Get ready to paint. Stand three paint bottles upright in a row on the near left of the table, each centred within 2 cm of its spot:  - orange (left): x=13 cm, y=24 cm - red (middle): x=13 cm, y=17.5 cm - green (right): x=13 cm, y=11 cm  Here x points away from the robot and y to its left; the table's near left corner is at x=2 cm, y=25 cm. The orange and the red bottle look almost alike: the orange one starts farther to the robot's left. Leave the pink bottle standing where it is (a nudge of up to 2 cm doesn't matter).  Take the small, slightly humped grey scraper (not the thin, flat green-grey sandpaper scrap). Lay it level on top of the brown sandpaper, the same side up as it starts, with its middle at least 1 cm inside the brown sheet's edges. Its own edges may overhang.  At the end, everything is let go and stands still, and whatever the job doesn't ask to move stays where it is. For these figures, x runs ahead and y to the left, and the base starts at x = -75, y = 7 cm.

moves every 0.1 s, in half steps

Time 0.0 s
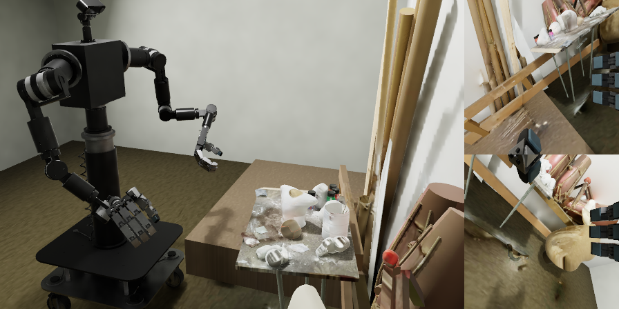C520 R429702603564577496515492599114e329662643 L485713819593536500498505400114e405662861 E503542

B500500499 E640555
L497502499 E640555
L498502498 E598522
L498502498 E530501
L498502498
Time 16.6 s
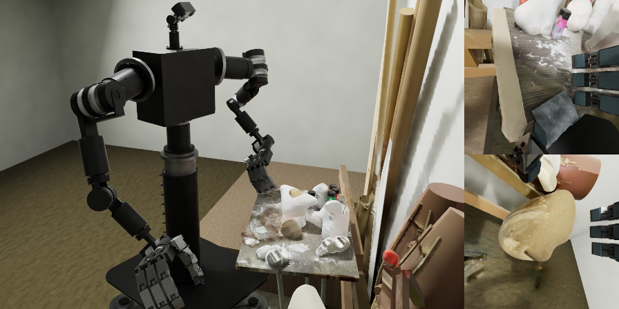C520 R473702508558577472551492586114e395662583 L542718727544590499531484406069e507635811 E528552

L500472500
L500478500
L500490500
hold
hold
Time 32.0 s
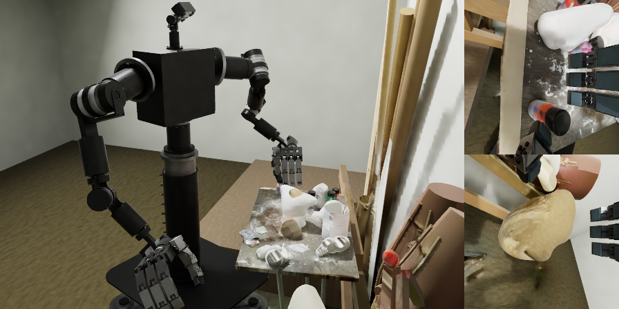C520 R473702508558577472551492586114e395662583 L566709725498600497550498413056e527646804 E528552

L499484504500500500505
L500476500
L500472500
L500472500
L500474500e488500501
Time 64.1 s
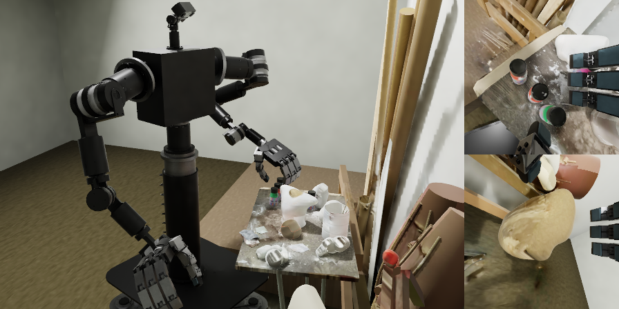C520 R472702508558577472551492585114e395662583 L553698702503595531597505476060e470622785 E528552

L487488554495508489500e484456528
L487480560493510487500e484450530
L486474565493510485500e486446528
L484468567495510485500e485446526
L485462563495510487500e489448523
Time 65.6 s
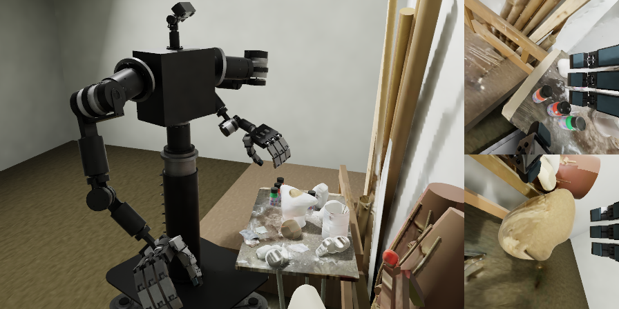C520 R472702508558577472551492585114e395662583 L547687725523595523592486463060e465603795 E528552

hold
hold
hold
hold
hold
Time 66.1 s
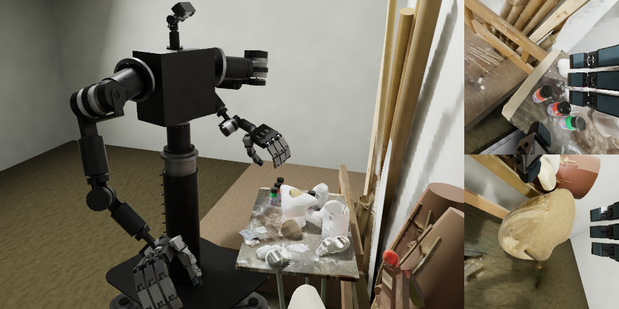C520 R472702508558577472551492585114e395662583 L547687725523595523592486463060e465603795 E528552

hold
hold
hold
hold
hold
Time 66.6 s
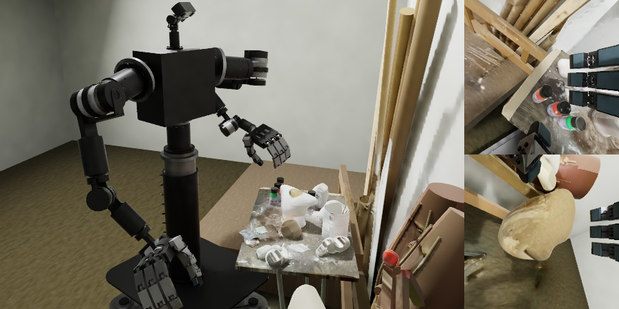C520 R472702508558577472551492585114e395662583 L547687725523595523592486463060e465603795 E528552

done
